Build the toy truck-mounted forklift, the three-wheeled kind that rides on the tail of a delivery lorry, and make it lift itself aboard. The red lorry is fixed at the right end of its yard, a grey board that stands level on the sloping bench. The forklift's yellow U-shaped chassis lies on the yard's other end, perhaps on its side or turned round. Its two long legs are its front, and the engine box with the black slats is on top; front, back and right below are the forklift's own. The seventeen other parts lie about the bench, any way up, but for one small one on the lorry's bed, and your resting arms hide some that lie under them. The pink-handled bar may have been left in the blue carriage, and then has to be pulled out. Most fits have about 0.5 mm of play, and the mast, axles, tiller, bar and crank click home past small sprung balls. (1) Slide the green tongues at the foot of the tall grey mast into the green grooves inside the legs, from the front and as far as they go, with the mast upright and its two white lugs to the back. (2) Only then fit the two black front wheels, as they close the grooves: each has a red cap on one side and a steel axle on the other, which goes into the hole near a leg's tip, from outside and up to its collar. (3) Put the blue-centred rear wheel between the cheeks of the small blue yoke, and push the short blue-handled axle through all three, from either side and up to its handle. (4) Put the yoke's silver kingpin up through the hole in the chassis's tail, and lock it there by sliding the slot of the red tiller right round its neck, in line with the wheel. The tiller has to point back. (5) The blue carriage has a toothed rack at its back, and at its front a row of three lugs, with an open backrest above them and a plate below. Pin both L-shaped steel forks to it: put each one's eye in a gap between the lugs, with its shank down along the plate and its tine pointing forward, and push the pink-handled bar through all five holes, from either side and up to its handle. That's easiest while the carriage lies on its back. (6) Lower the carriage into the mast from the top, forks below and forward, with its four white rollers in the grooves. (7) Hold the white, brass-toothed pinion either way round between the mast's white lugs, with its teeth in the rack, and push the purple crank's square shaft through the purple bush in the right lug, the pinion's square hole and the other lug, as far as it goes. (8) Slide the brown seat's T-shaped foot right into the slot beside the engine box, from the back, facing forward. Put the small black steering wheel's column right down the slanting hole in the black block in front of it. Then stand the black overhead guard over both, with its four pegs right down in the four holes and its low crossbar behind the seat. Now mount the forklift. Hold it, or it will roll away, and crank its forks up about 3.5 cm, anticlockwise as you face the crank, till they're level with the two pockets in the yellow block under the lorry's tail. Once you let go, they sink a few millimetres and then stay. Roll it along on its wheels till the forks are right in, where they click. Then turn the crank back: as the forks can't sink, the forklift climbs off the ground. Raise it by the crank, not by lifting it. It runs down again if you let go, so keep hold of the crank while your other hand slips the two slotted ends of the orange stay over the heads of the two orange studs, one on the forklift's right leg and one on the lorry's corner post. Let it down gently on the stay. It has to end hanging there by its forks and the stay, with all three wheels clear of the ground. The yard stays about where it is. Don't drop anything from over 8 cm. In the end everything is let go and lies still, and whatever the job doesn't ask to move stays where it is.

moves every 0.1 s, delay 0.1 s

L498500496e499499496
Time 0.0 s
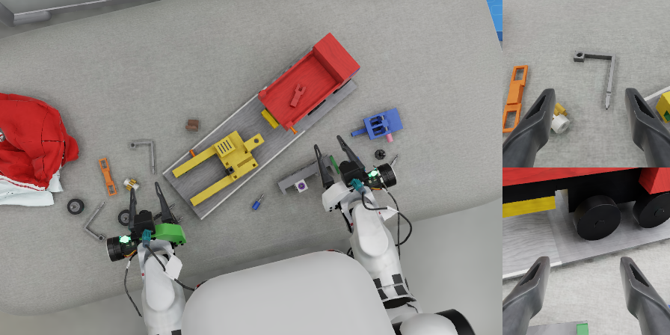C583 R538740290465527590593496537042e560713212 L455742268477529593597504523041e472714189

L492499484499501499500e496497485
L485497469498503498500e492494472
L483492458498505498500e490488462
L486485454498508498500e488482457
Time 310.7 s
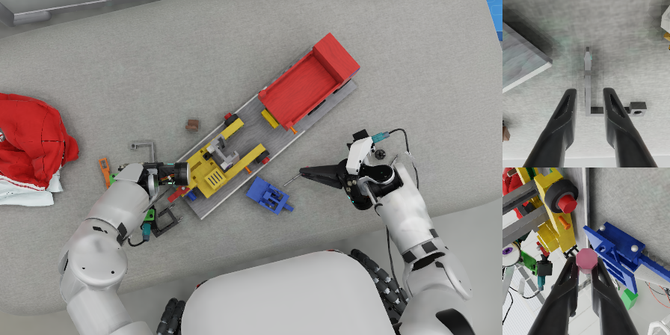C583 R527746276414549515537580454009e574708229 L455754279499595531400501493017e449684235

L501503501
L502503501
L502503501
L501503501
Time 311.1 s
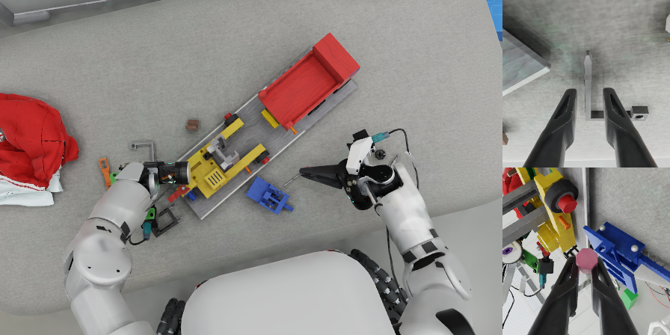C583 R527746276414549515537580454009e574708229 L456755279498595531400501493017e450685235

L501503500
L501503500
L501503501501500500500
L501502501
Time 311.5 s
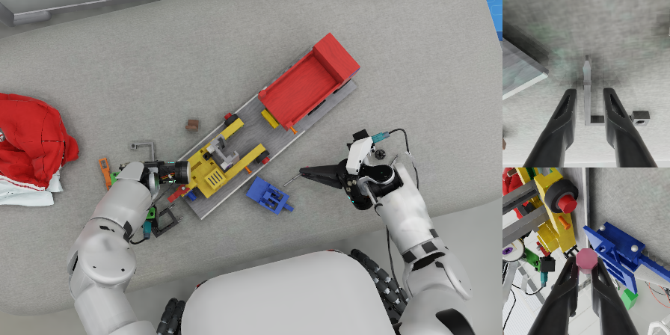C583 R527746276414549515537580454009e574708229 L455756279498595531400501493017e451687235

L501502501
L502503501
L502503500
L501502500
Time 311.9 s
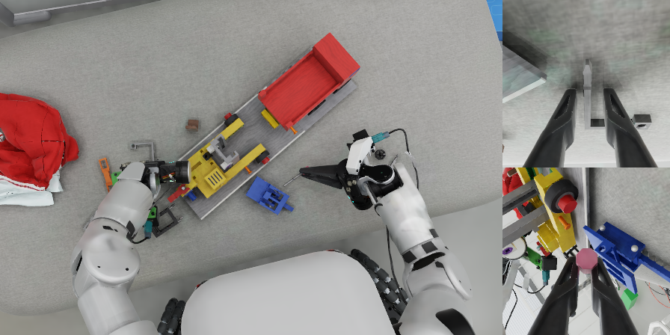C583 R527746276414549515537580454009e574708229 L456757280498595532400501493017e452688236

L501502501
L501503501
L502503500
L502503498
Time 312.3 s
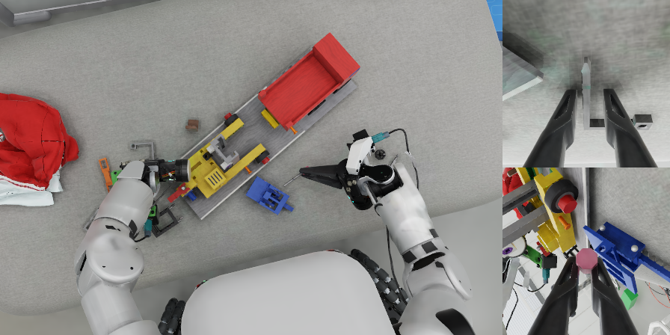C583 R527746276414549515537580454009e574708229 L455757280498595532400501493017e453688236

L500500500
L500500500500500500500
hold
L502502499
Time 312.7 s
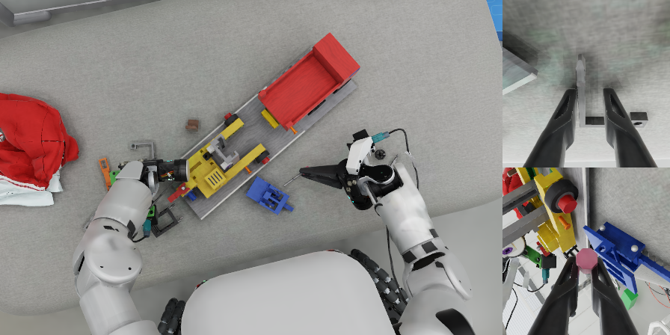C583 R527746276414549515537580454009e574708229 L455757280498594533400500492017e453688236

hold
L501500500500500500483
L501500500500500500483
hold
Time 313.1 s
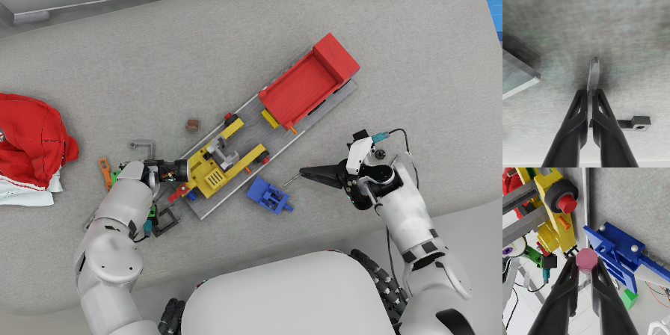C583 R527746276414549515537580454009e574708229 L455758280498595533400500492004e453688236

hold
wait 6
L500494500
L500488500
L498478502
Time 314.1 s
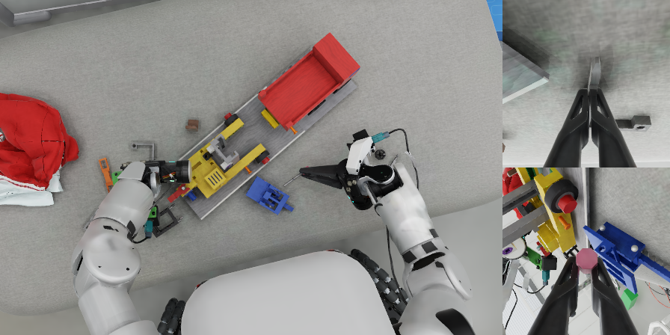C583 R527746276414549515537580454009e574708229 L456756280498595532400501493004e452687236

L499473502
L498475502
L498479502
L498488502
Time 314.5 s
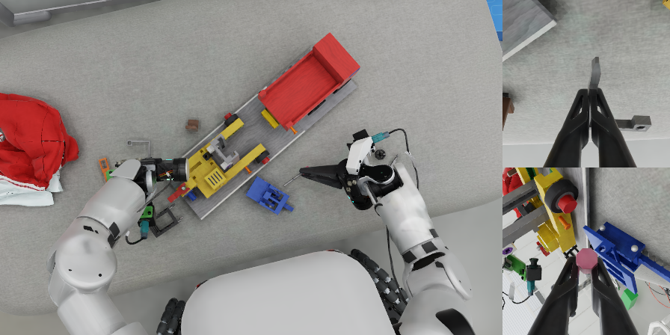C583 R527746276414549515537580454009e574708229 L455747280498595532400500493004e446680236

L499496501
hold
hold
L499499501
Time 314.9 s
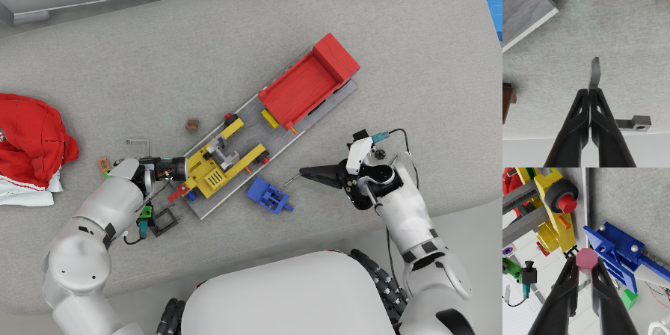C583 R527746276414549515537580454009e574708229 L455745280498595532400500493004e445677235

L499499501
L499499501
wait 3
L499493501e498495500
L498478503e493485499
L498462503e488474497
L500453501e486469494
L501455499e487472492
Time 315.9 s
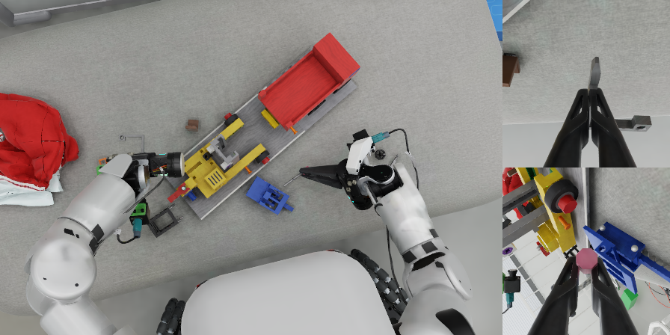C583 R527746276414549515537580454009e574708229 L455732281498595532400500492004e441670234

L501470498e492481494
L500488499e497492497
L500498499
hold
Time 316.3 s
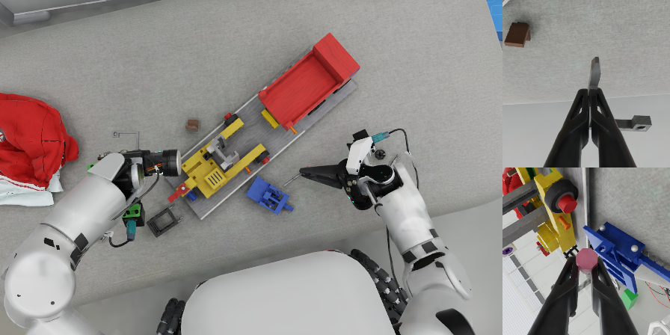C583 R527746276414549515537580454009e574708229 L455724281498594533400501492004e438664232

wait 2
L503502497499500498498e500501500
L508505493496498493498e498503498
L515509487493496486498e496507496
L523511480491494479498e494510493
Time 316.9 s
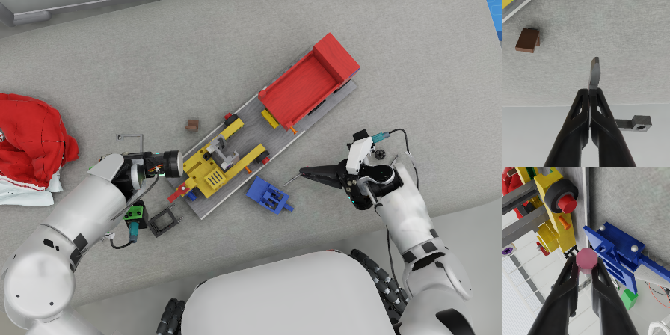C583 R527746276414549515537580454009e574708229 L458725279505595529401508490004e438665232

L528509477489492474498e493512491
L531506476488490471498e492513490
L532501476488488469498e492513488
L530495479488486469498e492513487
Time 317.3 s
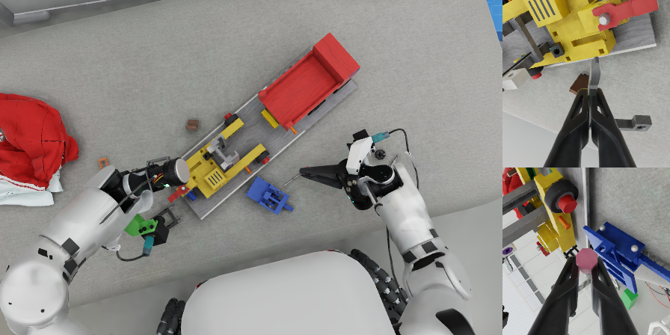C583 R527746276414549515537580454009e574708229 L470727269540590517414543473004e435669228

L527490483488486469498e493513486
L523487487489486470498e493512486
L517485491490485473498e494510487
L512485495491486477498e495508488
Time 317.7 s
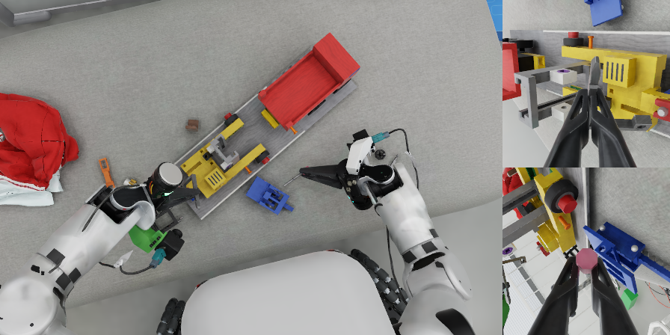C583 R527746276414549515537580454009e574708229 L481722263573567516449569448004e432674223

L508487497493489481498e496506490
L505491498495491486498e497505492
L502495499497494492498e498503495
L500499499498498497498e499501498
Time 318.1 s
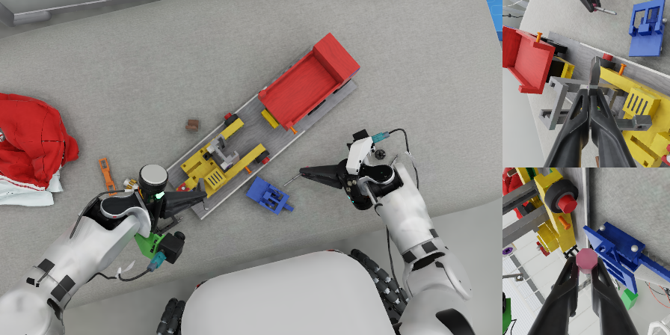C583 R527746276414549515537580454009e574708229 L484717262585548524477573436004e430676219

hold
hold
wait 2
L504501500499499498498e501503501
L512502503497496491498e505510503
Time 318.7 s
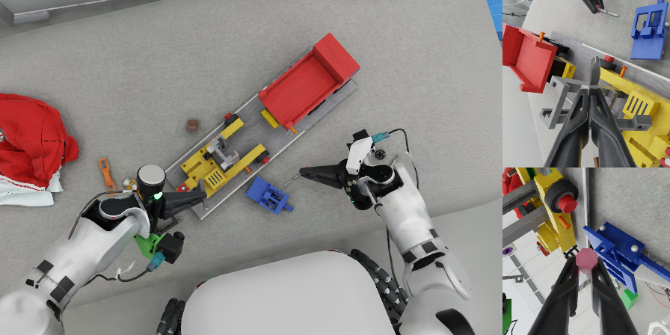C583 R527746276414549515537580454009e574708229 L484717262585547524478572434004e431678219

L523504507495491482498e510519505
L530508509491485475498e515528505
L531511511487480471498e520534502
L529516512484475470498e525538498
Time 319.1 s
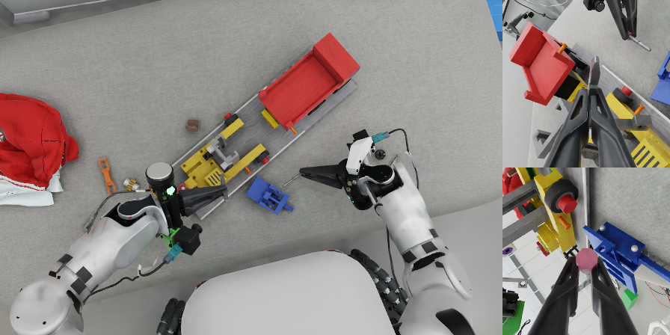C583 R527746276414549515537580454009e574708229 L494718266590524536512567427004e435686220

L524522511481471471498e528539493
L518529508477469474498e530537488
L513533504476469478498e530532485
L509534499478473483498e528525484
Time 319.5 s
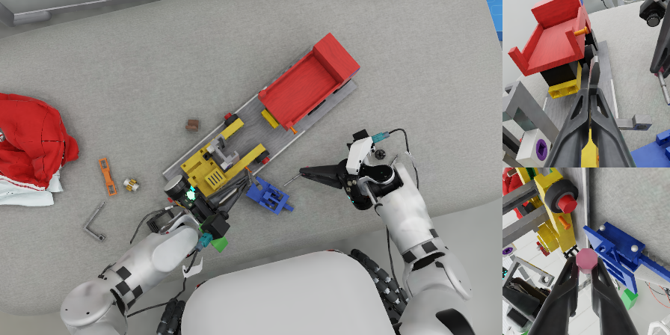C583 R527746276414549515537580454009e574708229 L502728271571505570566529431004e446701217

L506529495481479488498e522518486
L503518495488487493498e513510491
L501507498496496497498e505504497
hold
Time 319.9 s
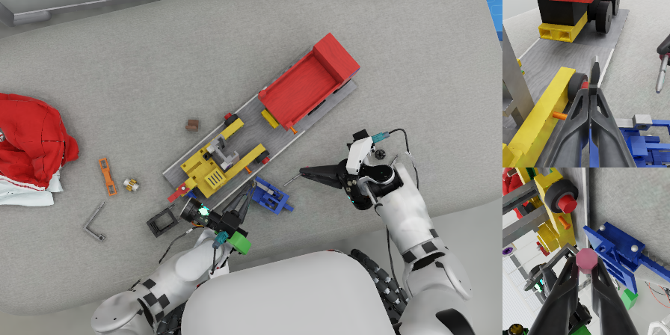C583 R527746276414549515537580454009e574708229 L504738269553513584584504447004e454707212

hold
hold
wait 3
L501501501498500502498
L502502501497500504498
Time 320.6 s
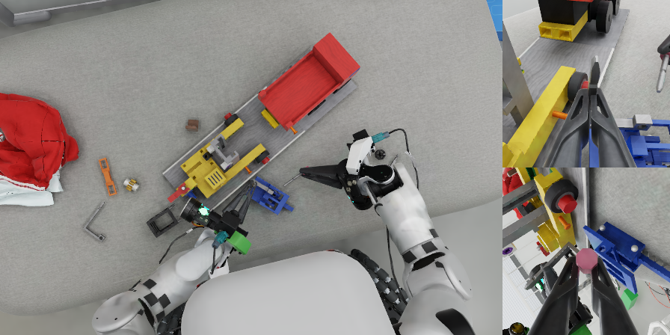C583 R527746276414549515537580454009e574708229 L504739270552514584585503447004e454708212

L501500501498500503498
L500501501
L499502501
L500502501
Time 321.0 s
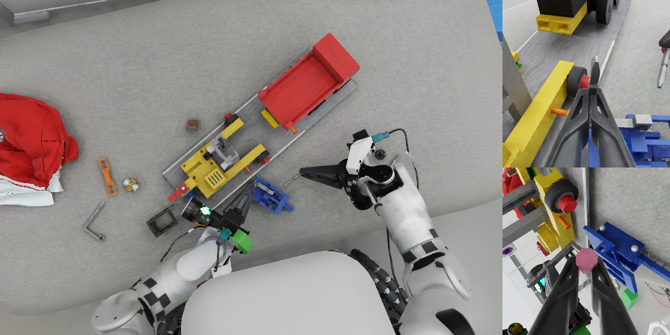C583 R527746276414549515537580454009e574708229 L504739270552518584585504447004e454707213

L500502501
L500502501
L500502501
L500502501
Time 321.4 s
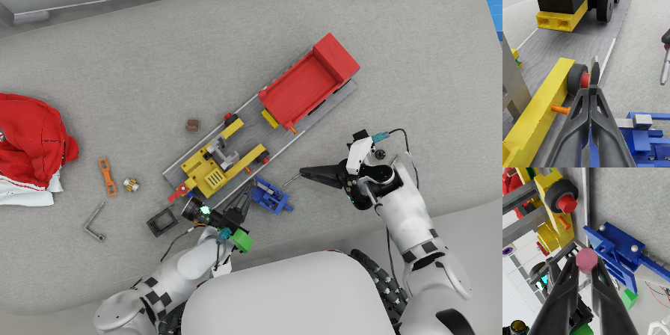C583 R527746276414549515537580454009e574708229 L504740270552518584585505447004e455708213

L500502501
L500502500
L500502500
L500503500
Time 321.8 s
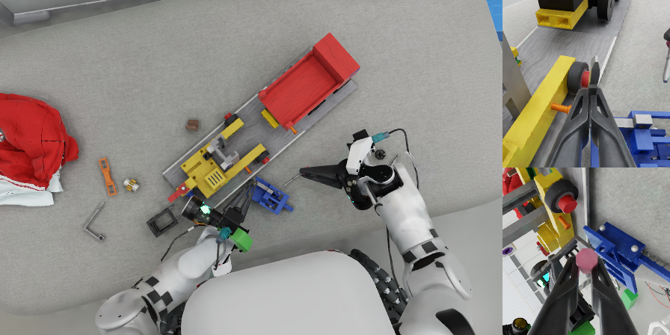C583 R527746276414549515537580454009e574708229 L504741270552518584585505447004e456708213

L501502500
L501502500
L500503501
L500503500
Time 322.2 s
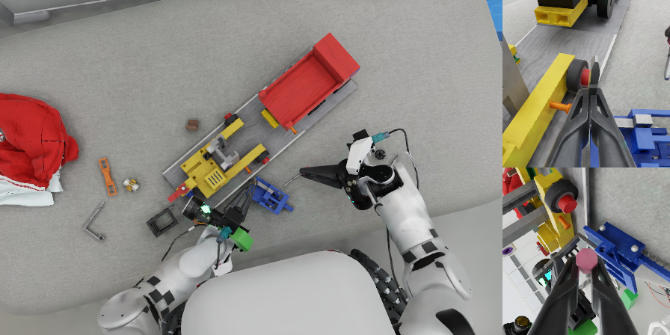C583 R527746276414549515537580454009e574708229 L504742270552518584584505447004e457708213

L500502500
hold
L500501500
hold
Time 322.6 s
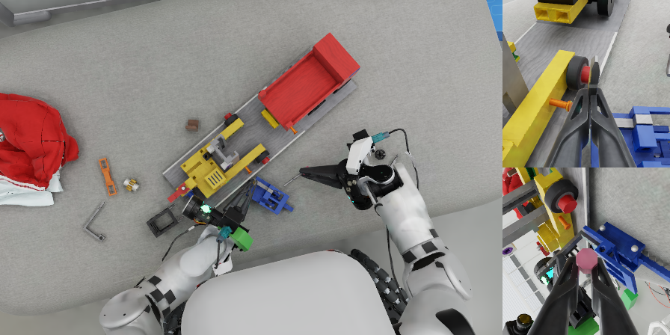C583 R527746276414549515537580454009e574708229 L504743271552518584584505447004e457708213

hold
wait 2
L500500500500500500518
L500500500500500500518
L500500500500500500512
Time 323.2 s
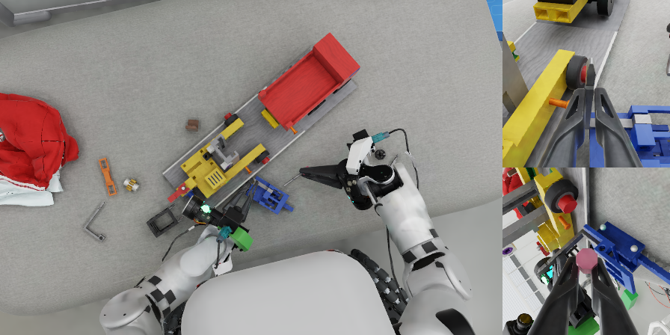C583 R527746276414549515537580454009e574708229 L504743271552518584584505447014e457708213

hold
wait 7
L496499495e495500496
L490497485e486498490
L488498482e483497488
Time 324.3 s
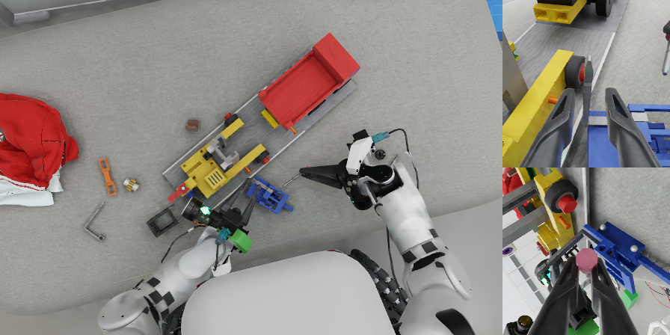C583 R527746276414549515537580454009e574708229 L503742268552517584585504447020e455708212

L493500490e492498494
L498500498
hold
hold
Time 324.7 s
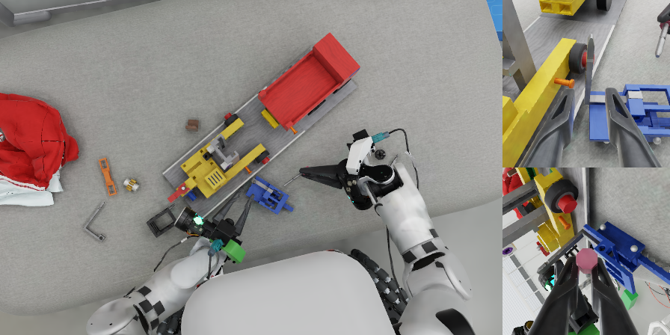C583 R527746276414549515537580454009e574708229 L501742265552518584585504447020e452707210

hold
L499487500500500500522
L499475500500500500522
L499483501501500500511
L499495501
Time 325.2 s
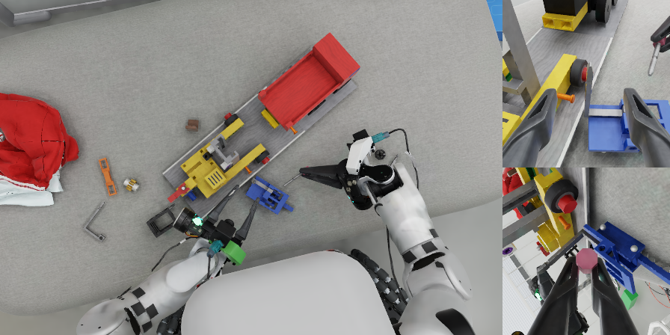C583 R527746276414549515537580454009e574708229 L501736265552518584584504447040e449706209

hold
hold
L496501500499500502500e497498500
L485504500495500505500e490494498
L472508498489500508500e481488495
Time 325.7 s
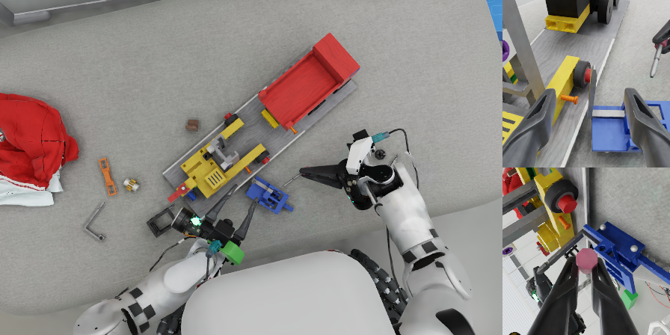C583 R527746276414549515537580454009e574708229 L500736265552520583584505447041e447704209

L461509495485499511500e475482493
L454507491482500513500e471476490
L449504487480500515500e470471488
L448499483480500516500e472468486
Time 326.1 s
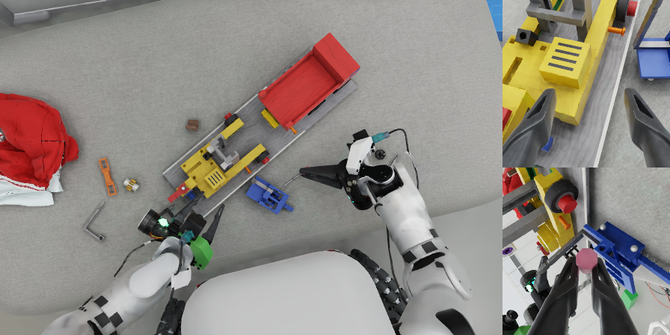C583 R527746276414549515537580454009e574708229 L483740262546548575583505445041e437696206

L451495479481501516500e476466485
L456492477483501516500e481467485
L463490478485501514500e486471486
L473490482489501510500e491477489
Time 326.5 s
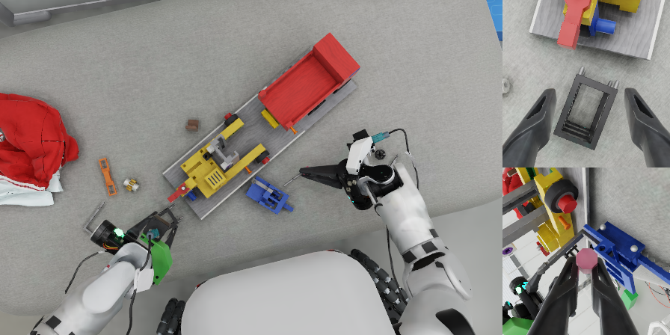C583 R527746276414549515537580454009e574708229 L463738252532576556581509442041e428684200

L484493489494501506500e495486494
L494497496498500503500e498495498
hold
hold
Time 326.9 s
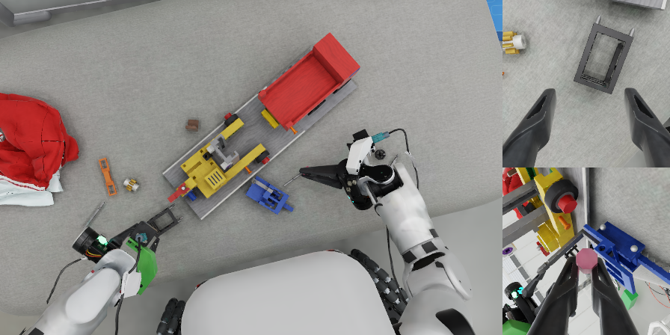C583 R527746276414549515537580454009e574708229 L458736248526583550580510441041e426678197

hold
hold
L499502501499500501500e500501501
L494506503497500502500e501504504
L489512505495500504500e502506507
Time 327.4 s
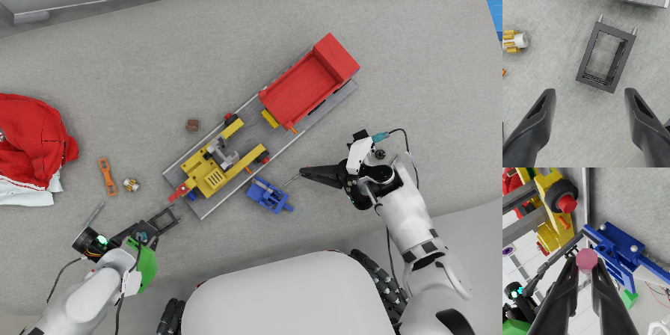C583 R527746276414549515537580454009e574708229 L457737248525584549580511441041e426678198

L484517507493499507500e503509510
L480520508490499509500e505511513
L478521509489498510500e506512515
L476520509488498511500e508512517
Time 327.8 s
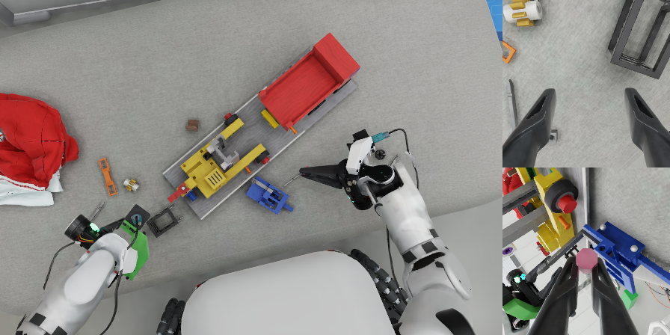C583 R527746276414549515537580454009e574708229 L449744251514592538579512441041e427682202

L475518508486498511500e509512519
L475516508486498511500e510511520
L477513507486498510500e511509520
L479509505486498510500e511508520
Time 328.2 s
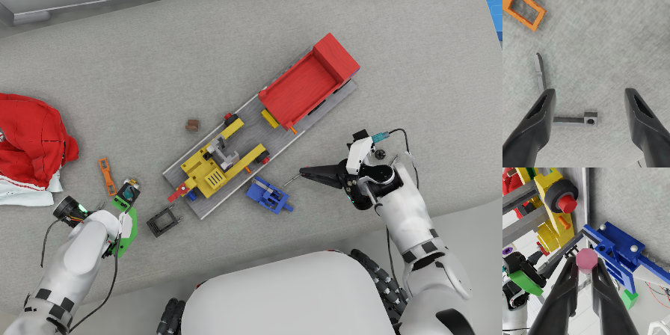C583 R527746276414549515537580454009e574708229 L437752254495599515579513440041e432687210

L482505504488498509500e511506518
L485503503489498508500e510504516
L488501502490499507500e509503514
L492499502493499505500e507502510
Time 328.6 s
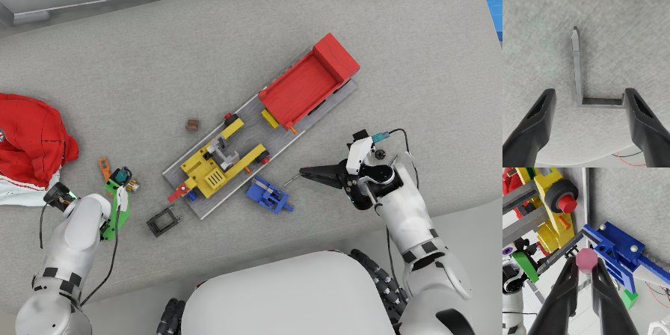C583 R527746276414549515537580454009e574708229 L430754255482598497579513440041e435689217

L496499501496499503500e504501505
Le501500502
hold
hold
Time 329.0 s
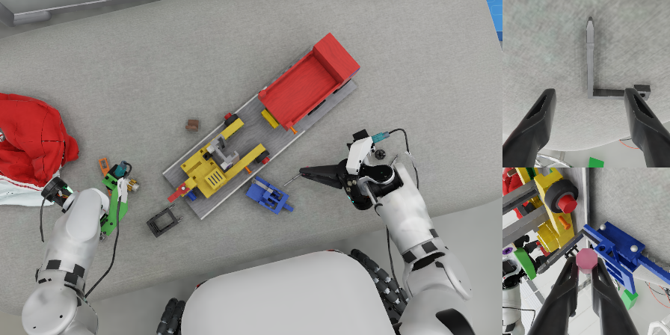C583 R527746276414549515537580454009e574708229 L428754255479598493579513440041e437690219

hold
hold
L500500500499500500480
L500500500497500500480
L500501500497500500489
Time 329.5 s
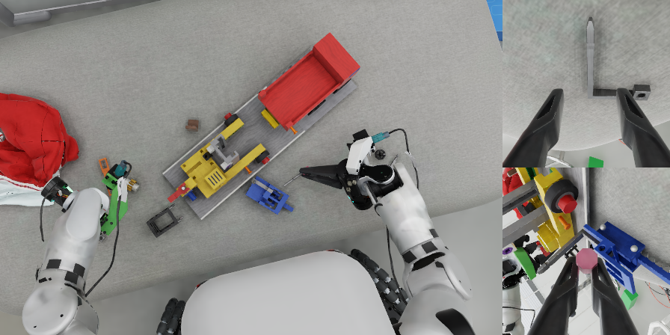C583 R527746276414549515537580454009e574708229 L428754255479598492579512440027e437690219

L499502500498500500500
L499503500
L499503500498500500500
hold
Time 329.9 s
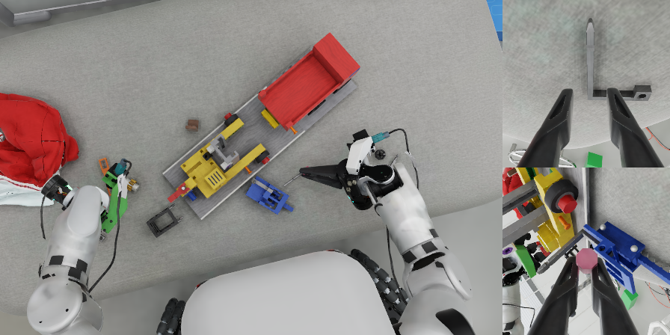C583 R527746276414549515537580454009e574708229 L428754255479597489580510440021e438690221

L500501500
L500502500
L499503500
L499503499
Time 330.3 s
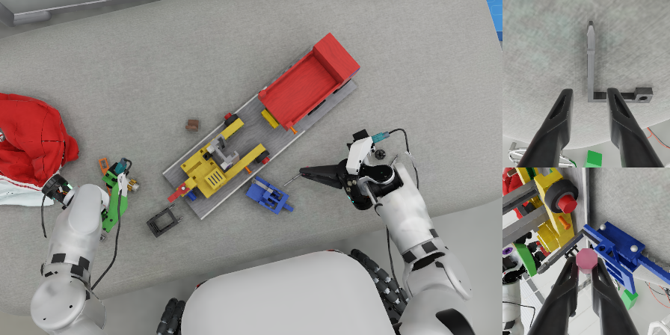C583 R527746276414549515537580454009e574708229 L428755255479597488580510440021e439691222

L500503499
L500504499
L499504498
L499504498499500500500
